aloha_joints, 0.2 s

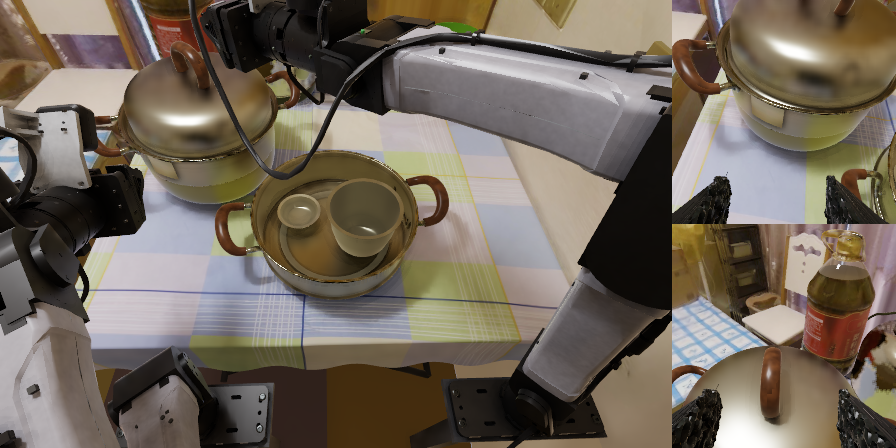R joints 43 102 90 4 -3 1, 407 166 352, 69 71 -14, 71 -70 -3, 59. L joints 36 32 42 -40 27 14, 224 297 247, 89 8 -46, 9 -100 1, 49. Camera -71 39 558, 59 -2 -81, -2 -100 1
[0.625, 0.559, 0.733, -0.703, 0.474, 0.246, 0.52, 0.755, 1.777, 1.568, 0.068, -0.048, 0.026, 0.63]

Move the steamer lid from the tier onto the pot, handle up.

[0.625, 0.559, 0.733, -0.703, 0.474, 0.246, 0.53, 0.755, 1.749, 1.548, 0.012, -0.041, 0.038, 0.64]
